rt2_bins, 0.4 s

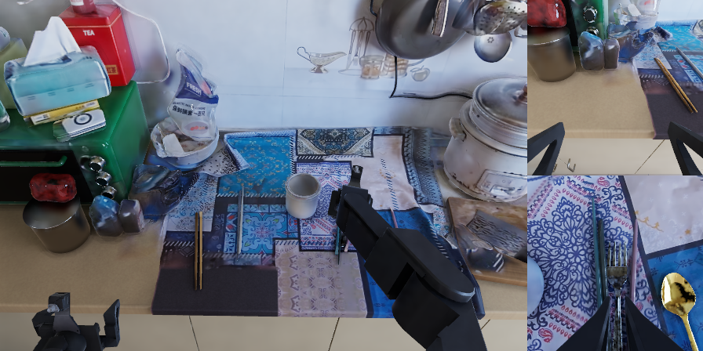R 687 -243 39, 48 -13 -87, -26 -97 0, 14. L 369 322 126, 94 -1 -35, 0 -100 2, 99. Camera -2 -21 872, 70 1 -71, 1 -100 1

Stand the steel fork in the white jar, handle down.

0 129 128 122 128 128 128 219 128 128 128 128 128 128 2
